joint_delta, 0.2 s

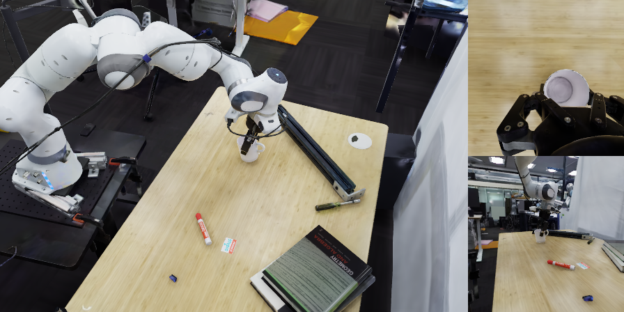R joints 5 49 22 -88 -10 123 36, 579 281 59, -26 6 -96, 16 99 2, 72. Camera 756 -743 1061, -15 69 -71, 98 21 0

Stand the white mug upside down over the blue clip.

R517361458281452687641459
